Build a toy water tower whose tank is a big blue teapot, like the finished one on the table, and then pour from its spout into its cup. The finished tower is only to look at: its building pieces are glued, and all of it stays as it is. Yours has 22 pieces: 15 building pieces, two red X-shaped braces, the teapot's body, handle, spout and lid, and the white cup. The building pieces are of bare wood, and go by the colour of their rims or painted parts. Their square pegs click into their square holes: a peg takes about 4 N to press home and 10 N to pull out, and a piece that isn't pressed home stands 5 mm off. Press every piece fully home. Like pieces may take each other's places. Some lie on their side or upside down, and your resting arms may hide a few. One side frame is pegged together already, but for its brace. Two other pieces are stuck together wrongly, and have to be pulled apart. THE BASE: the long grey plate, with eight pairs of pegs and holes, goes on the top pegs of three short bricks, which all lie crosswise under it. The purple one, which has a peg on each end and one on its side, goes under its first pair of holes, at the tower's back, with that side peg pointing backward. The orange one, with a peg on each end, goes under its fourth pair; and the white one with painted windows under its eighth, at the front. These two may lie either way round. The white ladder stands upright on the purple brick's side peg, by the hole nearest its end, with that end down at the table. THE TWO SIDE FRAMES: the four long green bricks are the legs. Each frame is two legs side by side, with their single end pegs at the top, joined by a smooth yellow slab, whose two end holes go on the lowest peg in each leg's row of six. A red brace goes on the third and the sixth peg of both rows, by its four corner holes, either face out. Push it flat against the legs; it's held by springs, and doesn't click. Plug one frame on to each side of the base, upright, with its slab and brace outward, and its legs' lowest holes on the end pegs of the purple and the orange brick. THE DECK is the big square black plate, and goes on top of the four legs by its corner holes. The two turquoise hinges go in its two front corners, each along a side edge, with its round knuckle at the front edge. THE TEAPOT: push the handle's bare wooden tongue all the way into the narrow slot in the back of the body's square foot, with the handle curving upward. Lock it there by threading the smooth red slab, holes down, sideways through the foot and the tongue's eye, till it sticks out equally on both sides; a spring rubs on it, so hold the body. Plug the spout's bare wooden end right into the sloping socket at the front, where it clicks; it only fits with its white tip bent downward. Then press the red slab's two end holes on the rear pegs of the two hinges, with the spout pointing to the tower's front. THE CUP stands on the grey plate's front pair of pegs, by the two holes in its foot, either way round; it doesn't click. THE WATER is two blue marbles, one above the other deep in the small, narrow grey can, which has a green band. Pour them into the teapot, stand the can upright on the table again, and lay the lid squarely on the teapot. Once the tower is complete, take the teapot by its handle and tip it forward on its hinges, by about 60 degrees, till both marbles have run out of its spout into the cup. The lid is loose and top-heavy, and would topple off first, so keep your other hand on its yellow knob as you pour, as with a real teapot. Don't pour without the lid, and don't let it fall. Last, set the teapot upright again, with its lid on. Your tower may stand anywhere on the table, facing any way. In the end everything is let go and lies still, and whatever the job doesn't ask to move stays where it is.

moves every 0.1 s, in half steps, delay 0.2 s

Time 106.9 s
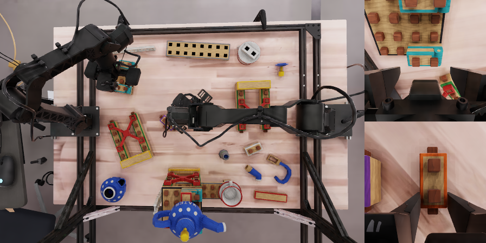C587 R494706264475594523565499576031 L431693286494594465598500483075

hold
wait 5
R502500501500500500514
R502500501500500500514
R500498500500500500511
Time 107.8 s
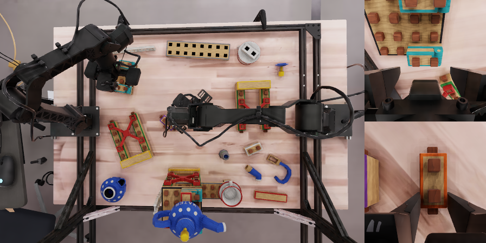C587 R494707264475594523565499576032 L431693286494594465598500483075

R499494497
R504468497
R508450493
R508444493
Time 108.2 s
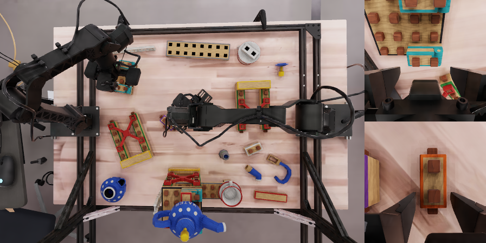C587 R495706264475594523565499576043 L431693286494594465598500483075

R508448493
R506470496
R502488501
hold
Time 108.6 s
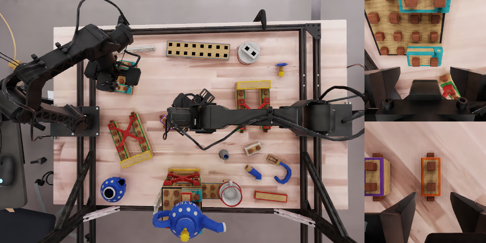C587 R496696263475594523565499576043 L431693286494594465598500483075

hold
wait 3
R515508492500482491537
R529514483499462484537
R555522469496428471525
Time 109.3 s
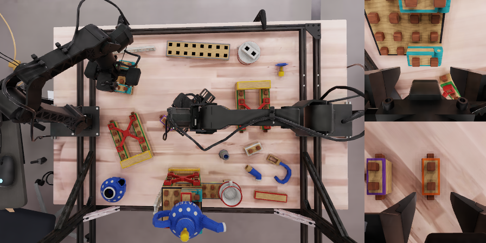C587 R496695263475594522565499576049 L431693286494594465598500483075

R573526460493402465507
R586526453487388467500
R588522452482388473500
R590518448477388480500
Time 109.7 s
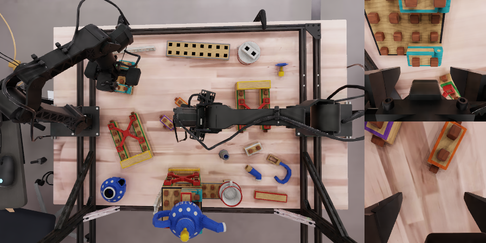C587 R508700257486599507516495599079 L431693286494594465598500483075

R590512448474388485500
R590506448468392493500
R592502449463394498500
R590498448457398506500
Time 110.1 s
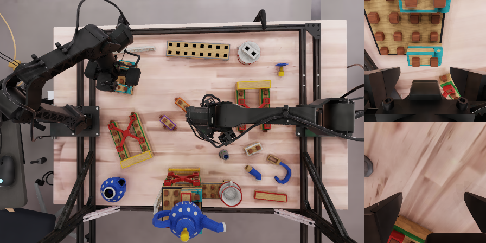C587 R525702247502599484442514581079 L431693286494594465598500483075

R589494450454400511500
R587488449449406517500
R586484451446410523500
R575482457450424524500
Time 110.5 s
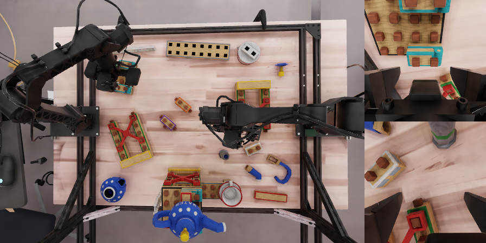C587 R543702237516591461405525517079 L431693286494594465598500483075

R565482463454436526500
R538486476471464517500
R519494489487484509500
R504498497496496503500
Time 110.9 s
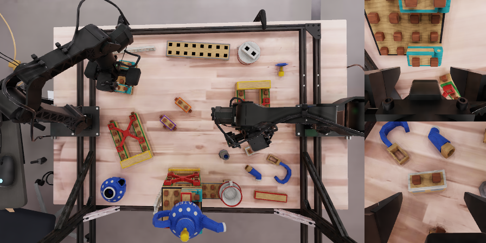C587 R556698229526578444407505464079 L431693286494594465598500483075

hold
hold
hold
hold
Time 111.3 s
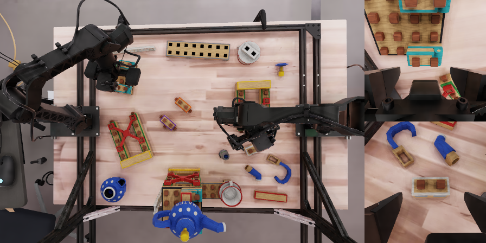C587 R558697228526577442409501460079 L431693286494594465598500483075

hold
R504518493
R506534487
R508548484
R511552483
R508538488
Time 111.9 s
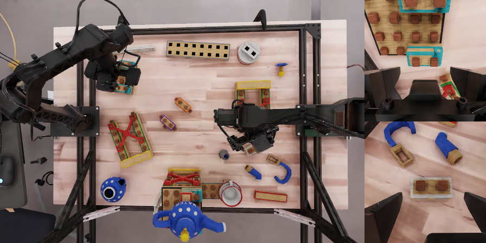C587 R558702227526577442409501459079 L431693286494594465598500483075

R504522493
R501508498500500500470
R500504500500500500470
R500500500500500500480
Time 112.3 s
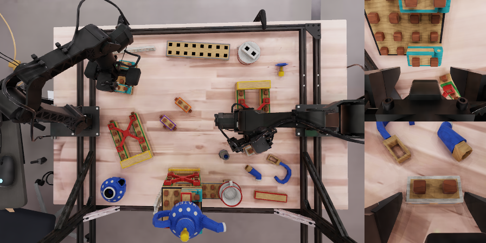C587 R560708224526577442409501459074 L431693286494594465598500483075

R500500500500500500487
R500500500500500500487
R500500500500500500487
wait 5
R495486502500504500490
R488472505
R455454524502520501490
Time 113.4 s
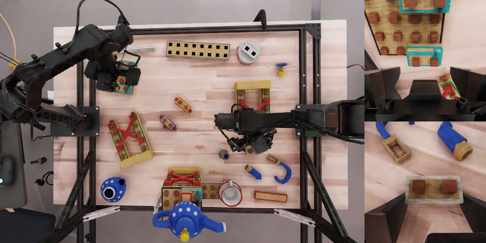C587 R560708224526577442409501459063 L431693286494594465598500483075

R425442539502532501490
R402436563502546501490
R395436578502550501490
R400440594501554503490
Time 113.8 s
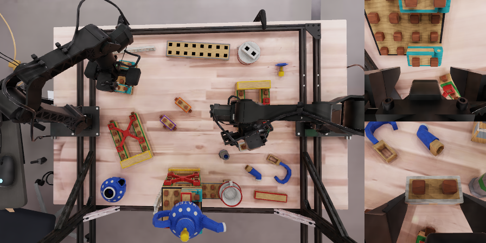C587 R549699230517578439403501475063 L431693286494594465598500483075

R408444597502554501490
R418472607502552501490
R424498614500552500490
R434526621499552502490
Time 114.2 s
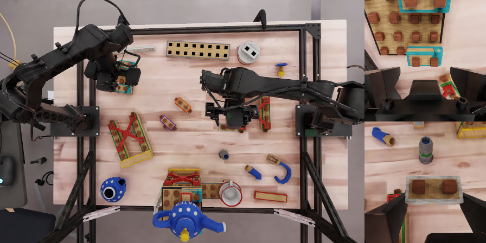C587 R530688249493579439401501512063 L431693286494594465598500483075

R439540628498550504490
R452548630499550502490
R462548633497548501490
R475542601497538501490
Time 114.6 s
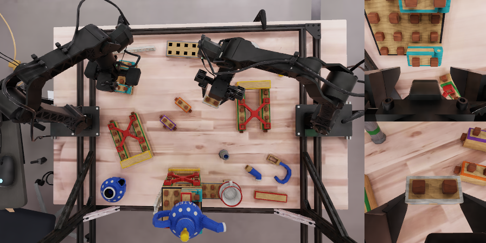C587 R517694274472578445411500546063 L431693286494594465598500483075

R484534573499526502490
R493518532499512502490
R497506510
hold
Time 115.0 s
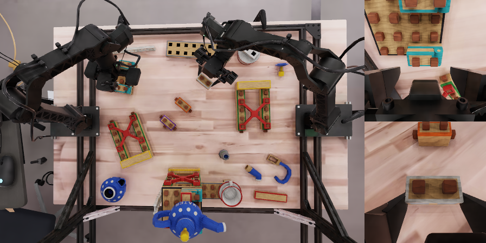C587 R513702292459578452424501565063 L431693286494594465598500483075

hold
hold
hold
R499510502
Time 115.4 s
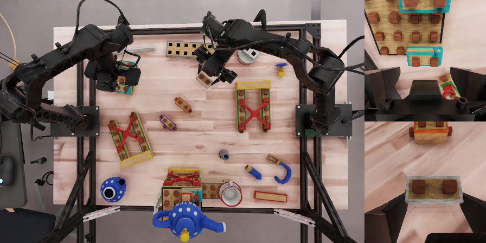C587 R513703293459577452425501566063 L431693286494594465598500483075

R499522502
R498528499
R500528500
R500518500
R500510500
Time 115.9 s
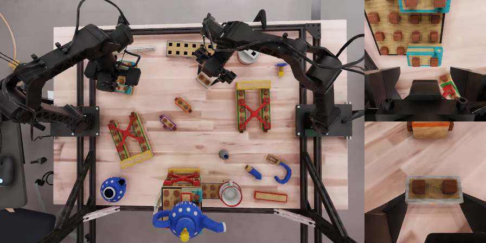C587 R513707293458577452425501566063 L431693286494594465598500483075

hold
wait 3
R498500499499498502490
hold
hold
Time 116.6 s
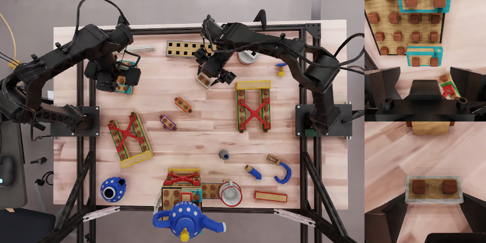C587 R513708293458577452425501566063 L431693286494594465598500483075

hold
hold
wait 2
R500500500500500500514
R498498499500500500514
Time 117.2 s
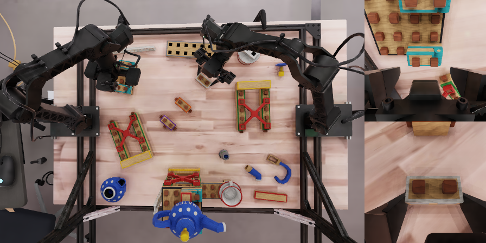C587 R513709293458577452424500565063 L431693286494594465598500483075

R501498503500500500511
R503494504
R514478513
R523460527
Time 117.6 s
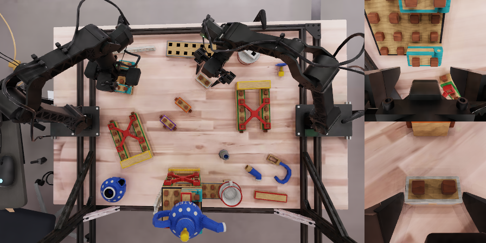C587 R513708293458577452424500565075 L431693286494594465598500483075

R525452530
R525456526
R514474516
R506490505
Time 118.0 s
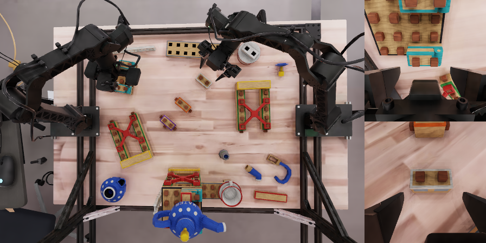C587 R517701298458577452425500566075 L431693286494594465598500483075

hold
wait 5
R497506514503516495505
R494508530506534492505
R491508558506566492500
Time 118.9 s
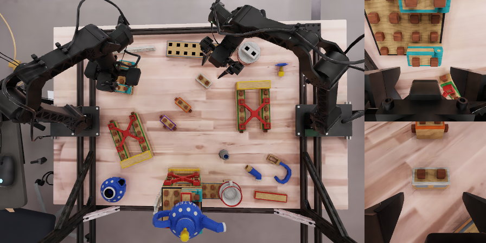C587 R518699299458577452425500566076 L431693286494594465598500483075

R487506581507590495500
R488492588503600504500
R493482583499600511500
R497480556496570513500
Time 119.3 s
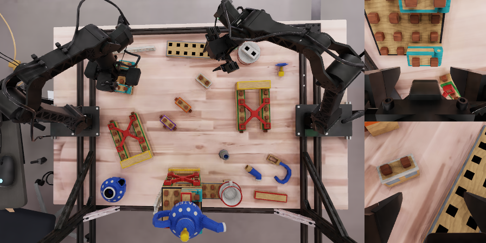C587 R516700311445581479465500594079 L431693286494594465598500483075

R500484536497544512500
R499492515499518506500
R500500504
hold
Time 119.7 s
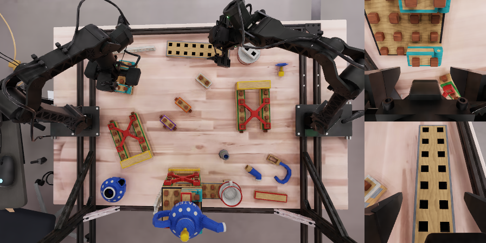C587 R516697322436577504508501600079 L431693286494594465598500483075

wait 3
R495516502
R488534501
R479548501
R479552503
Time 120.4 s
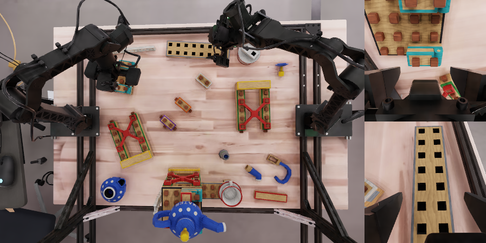C587 R515699322436577506509500600079 L431693286494594465598500483075

R484538501
R491522500
R497508501500500500470
R500504500500500500470
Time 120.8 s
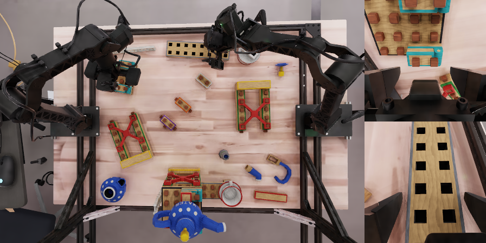C587 R512708322436577506509500600079 L431693286494594465598500483075

R500502500500500500480
R500502500500500500487
R499500502500500500487
R498500499500500500487
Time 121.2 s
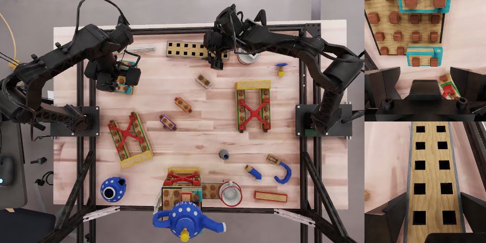C587 R512708322436577506509500600063 L431693286494594465598500483075

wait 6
R496486498504496502490 L520484510504500493500
R494470499505494503490 L538468519506500487500
R478440496526476515490 L571436533512504475500
R463420489545460527490 L592412539516506468500
R452404479566448537490 L600392533517508461500
R452400470578444541490 L598384523517508461500
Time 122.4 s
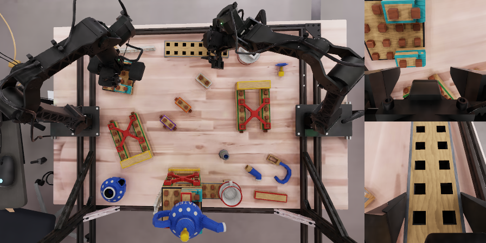C587 R509701322431572507499490599063 L440685291505596471598490481075

R461394461586446542490 L590376511515510461500
R468390455591448542490 L581374502515510461500
R481388448592454543490 L580384490515514456500
R490388439592458543490 L585392486517516452500
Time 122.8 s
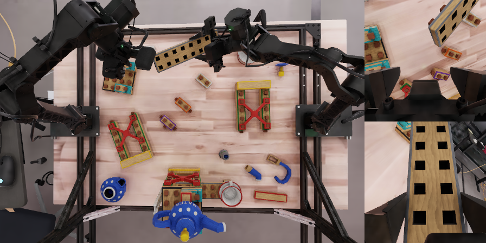C587 R500681316411545509475436573063 L460661295529594481590467472075

R502390432596464545490 L606416474518522440500
R511390427598470546490 L623436467521528430500
R524392418601476549490 L614448454521532430500
R534396417600480551490 L595450447519532434500
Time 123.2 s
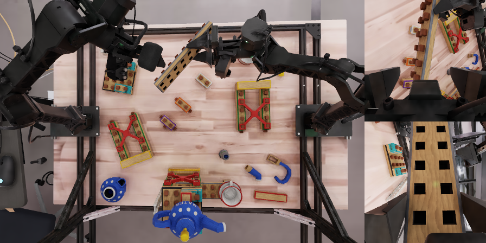C587 R498659304401512500488401511063 L479642291559579486568441456075

R539416425587486545490 L557464457513524455500
R537432434573490538490 L530478475506514474500
R523462458542494523490 L510492489502504492500
R511480481519498511490 L503500495
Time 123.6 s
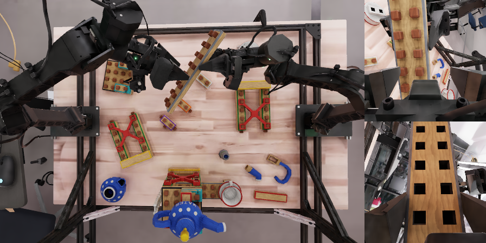C587 R504640288403484484522416450063 L495633283582553480532427439075

R503494495
hold
hold
hold
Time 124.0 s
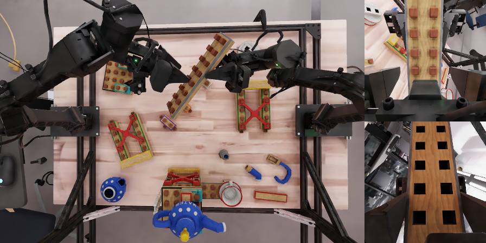C587 R506636285404479480529426440063 L496633282583552479530427439075

L513508497
L525516494499500497500
L536522491
L538528490
L531518491
L523516494
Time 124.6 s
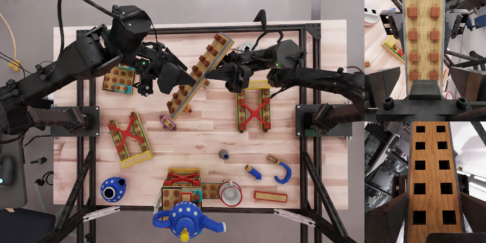C587 R506636285404479479529426440063 L501636280584551479530427439075

L513508497498500499473
L504502500498500499473
L501502503500500500483
L500500500500500500486
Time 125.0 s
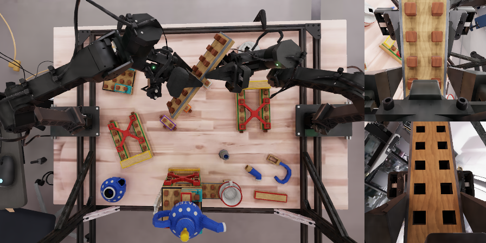C587 R506636285404479479529426440063 L505639279584551479530426439064

L500498500500500500486
L500500500500500500486
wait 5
R502500501500500500514
R500500500500500500514
R504502502500500500511
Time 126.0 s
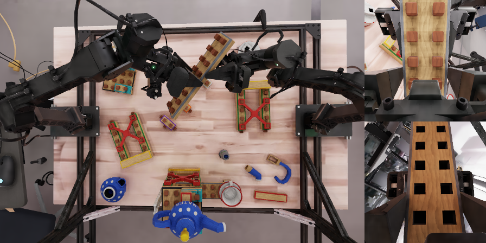C587 R506636285404479479529426439064 L505639279584551479530426439063

R506502501
R529510505
R551514509
R556518512
